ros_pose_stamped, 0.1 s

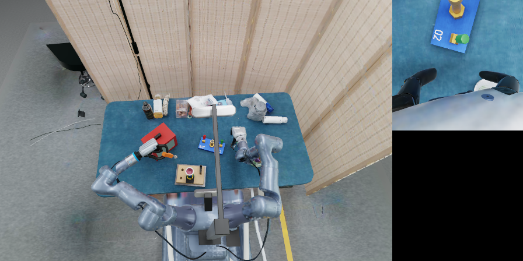R 471 -188 110, -2 32 -95, 100 -6 -4, 63, tips -3 85 132, -15 136 148, -20 78 91, -37 79 82, -54 81 72. L 323 208 270, -35 -85 -39, 70 -52 49, 20, tips -1 97 117, 18 115 148, 19 79 82, 36 83 73, 54 83 67. Camera -119 46 1397, 46 -1 -89, -4 -100 -2
right_pose: {position: {x: 0.4708, y: -0.1885, z: 0.1102}, orientation: {x: -0.722, y: -0.674, z: -0.102, w: 0.124}}
right_gripper: {position: 0.0635}
right_thumb: {thumb_x: -0.0034, thumb_y: 0.0854, thumb_z: 0.1318}
right_index: {index_x: -0.0150, index_y: 0.1365, index_z: 0.1485}
right_middle: {middle_x: -0.0197, middle_y: 0.0778, middle_z: 0.0911}
right_ring: {ring_x: -0.0374, ring_y: 0.0794, ring_z: 0.0824}
right_little: {little_x: -0.0545, little_y: 0.0812, little_z: 0.0722}
left_pose: {position: {x: 0.3226, y: 0.2078, z: 0.2700}, orientation: {x: 0.795, y: 0.255, z: -0.356, w: 0.420}}
left_gripper: {position: 0.0196}
left_thumb: {thumb_x: -0.0013, thumb_y: 0.0968, thumb_z: 0.1171}
left_index: {index_x: 0.0185, index_y: 0.1149, index_z: 0.1480}
left_middle: {middle_x: 0.0188, middle_y: 0.0790, middle_z: 0.0823}
left_ring: {ring_x: 0.0358, ring_y: 0.0831, ring_z: 0.0733}
left_little: {little_x: 0.0543, little_y: 0.0834, little_z: 0.0670}

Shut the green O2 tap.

right_pose: {position: {x: 0.4703, y: -0.1607, z: 0.1010}, orientation: {x: -0.732, y: -0.668, z: -0.088, w: 0.100}}
right_gripper: {position: 0.0728}
right_thumb: {thumb_x: -0.0034, thumb_y: 0.0854, thumb_z: 0.1317}
right_index: {index_x: -0.0150, index_y: 0.1359, index_z: 0.1484}
right_middle: {middle_x: -0.0195, middle_y: 0.0779, middle_z: 0.0904}
left_pose: {position: {x: 0.3226, y: 0.2078, z: 0.2700}, orientation: {x: 0.795, y: 0.254, z: -0.356, w: 0.420}}
left_gripper: {position: 0.0000}
left_thumb: {thumb_x: -0.0012, thumb_y: 0.0966, thumb_z: 0.1179}
left_little: {little_x: 0.0543, little_y: 0.0833, little_z: 0.0671}
